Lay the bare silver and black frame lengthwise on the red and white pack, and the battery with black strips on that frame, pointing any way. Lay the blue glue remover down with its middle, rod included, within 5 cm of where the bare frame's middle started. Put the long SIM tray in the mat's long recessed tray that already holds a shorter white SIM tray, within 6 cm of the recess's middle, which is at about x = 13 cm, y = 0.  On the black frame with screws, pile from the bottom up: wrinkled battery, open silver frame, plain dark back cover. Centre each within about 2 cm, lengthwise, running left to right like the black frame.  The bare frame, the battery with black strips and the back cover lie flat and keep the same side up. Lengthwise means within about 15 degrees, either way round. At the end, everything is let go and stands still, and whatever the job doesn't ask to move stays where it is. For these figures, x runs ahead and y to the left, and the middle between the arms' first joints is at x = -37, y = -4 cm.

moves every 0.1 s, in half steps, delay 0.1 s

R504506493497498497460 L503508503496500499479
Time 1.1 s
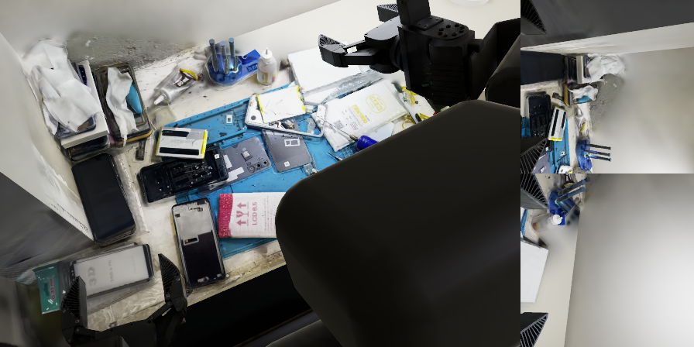C569 R537663377458557570586500551108e604656278 L453666282474529592596500527109e496612150

R507512487493496494460 L509516506492500498480
R518522475487492487460 L521530515486500497483e448512496
R525532465482488481466e552468549 L530544521479502495492e431524498
R542544460477486474482 L547560529474506490500
R552556452470484469491 L548566534470502489500
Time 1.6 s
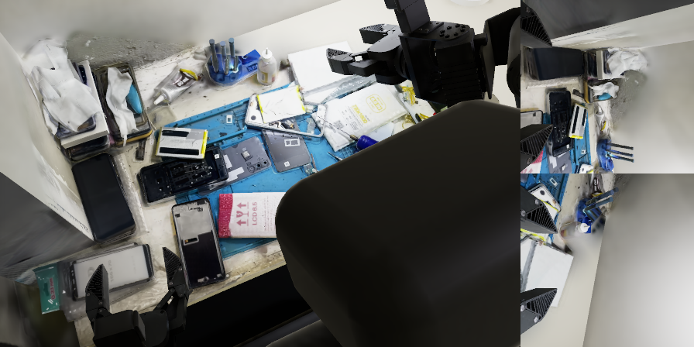C569 R538668370458567561582499557065e608654283 L456675283475540588596501527088e489614149

R550562444467480466500e580424572 L549568538467502490500e466592550
R550564444467480464500e578412571 L548564542469502491500e468604567
R551566440467480464500 L550566542470504489500
R549566437467478464500 L548568542468502488500
R546566441469480466500e518426564 L537560537473502492500
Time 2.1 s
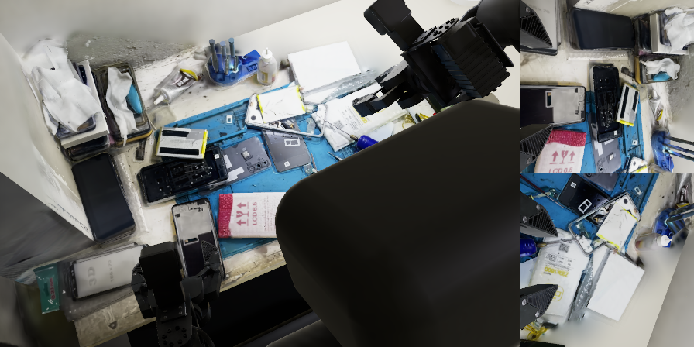C569 R551684353475592529569496573057e626635301 L469697289481571568597501526088e484638165

R546564445469480466500e502434562 L531550534479502493500e502566589
R541554454474482469500 L522538521485500494500e492542562
R533546464479484475500 L512524517491502496500
R520534476483490484500 L506510510
R508524483490494490500e485478527 L503502505
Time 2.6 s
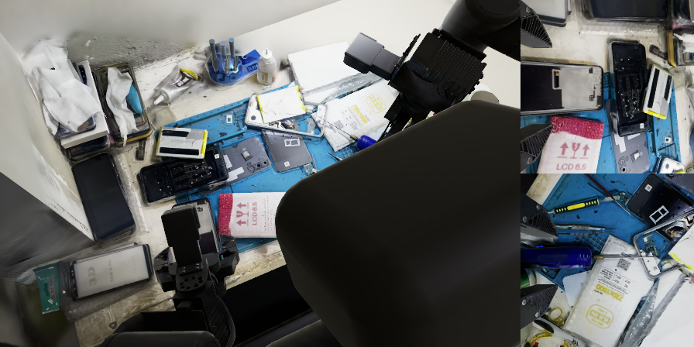C569 R560699340497600503556499583057e625624313 L474708294486582556597500524088e485651181

R501510494495496495500e496478519 L503500503
R503500503 L504500501e487502501
R501498502 Le487502501
hold
hold
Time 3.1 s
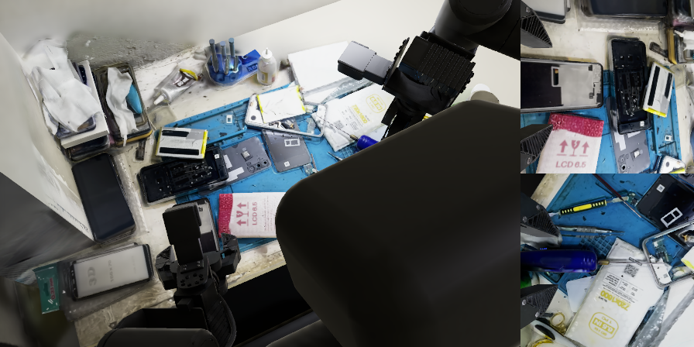C569 R561701339500600500554500584057e623622316 L475708294487582555597500524088e484652182

hold
hold
hold
hold
hold
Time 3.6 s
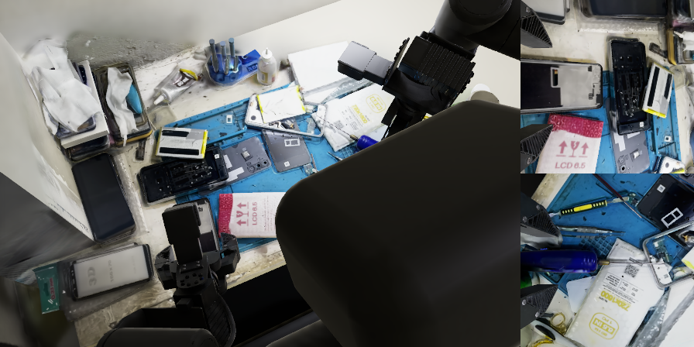C569 R561701339500600500554500584057e623621316 L475708294486582556597500524088e484652182

hold
hold
L502520499
L503540497
L504542493
L504530493e475496494
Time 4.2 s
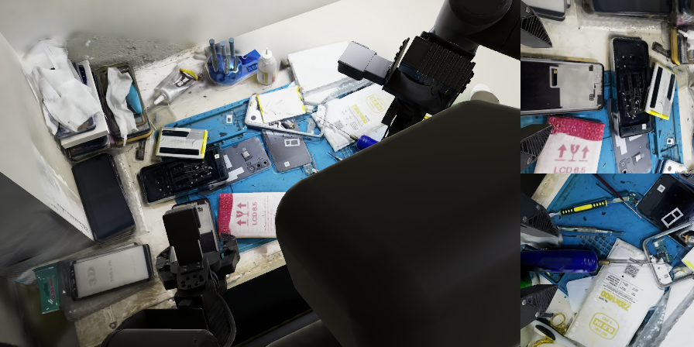C569 R561701339500600500554500584057e623621316 L475712295486582556597499525088e482651181

L503516497e474498496
L505508497
L506502499
L506502499
L504502499500500500465
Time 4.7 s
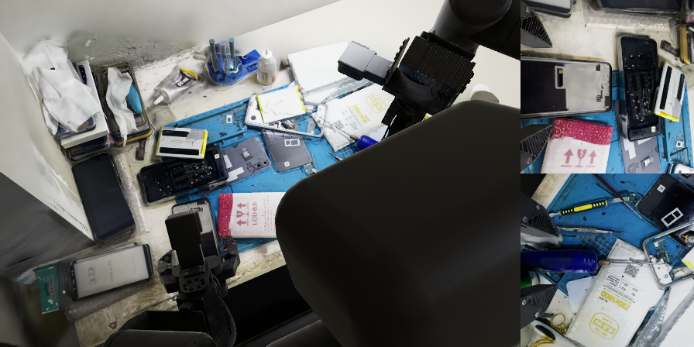C569 R561701339500600500554500584057e623621316 L474715294486582556597500525088e479651180

L504500499500500500465
L504500499500502500471
L502502499498500500482
L500502498498500500482
L500502498500500500482
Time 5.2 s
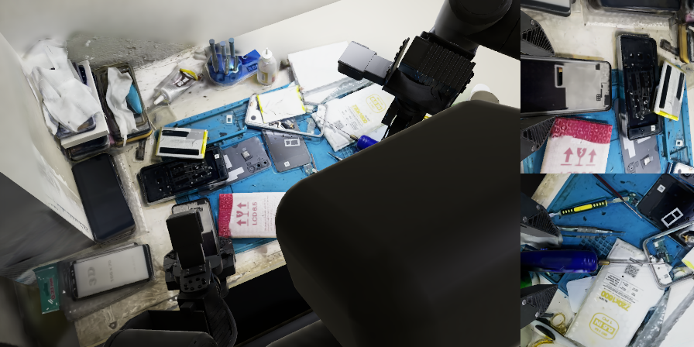C569 R561701339500600500554500584057e623621316 L475715294486582556597500525072e479651181

L500488498
L500474498
L500450502
L499434506e499508512
L496452507e491506510
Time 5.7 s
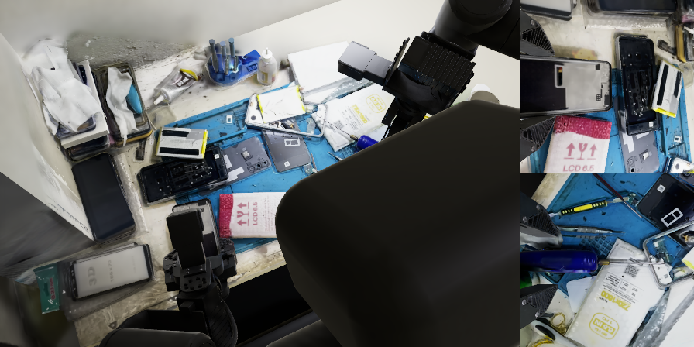C569 R561701339500600500554500584057e623621316 L476710293487583554597500524072e480651181

L491478510
L495494505
L497494505
L497494505
L497494505
L499496504
hold
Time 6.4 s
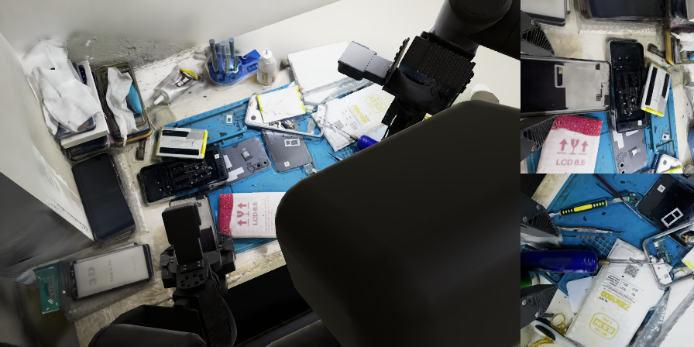C569 R561701339500600500554500584057e623621316 L475706294486582555597500524072e479652182

hold
L500498502e500502502
L500498510502502499490e499502504
L502498519505502497490e499504506
L496500528507502497490e498504508
L498500536509502496490e497506512
L500496545513504495490e497506514
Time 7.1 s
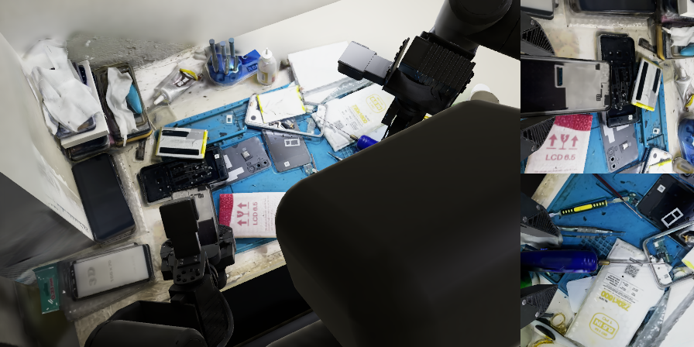C569 R561701339500600500554500584057e623621316 L476705298489580559597496522072e479653184

L502494552515506495490e497508514
L503492556515508495490e496510518
L506488563517512496490e495510521
L507482567521514497490e495510523
L511478568521516497490e495510523
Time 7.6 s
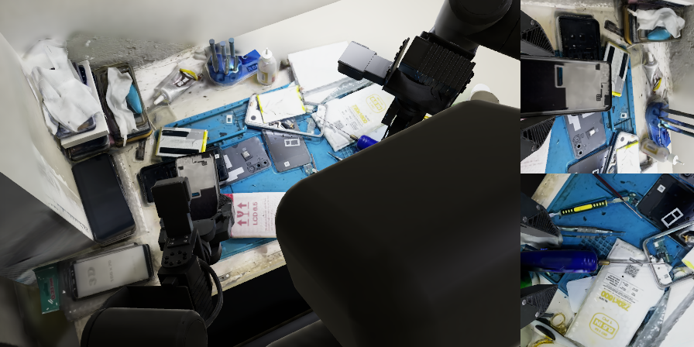C569 R561701339500600500554500584057e623621316 L477701313499570572598489513072e477655188

L516476565521520499490e494510525
L520470566523524499490e494510527
L524468563522528501490e491510529
L528468556521530505490e491510531
L536470549521534507490e491510531
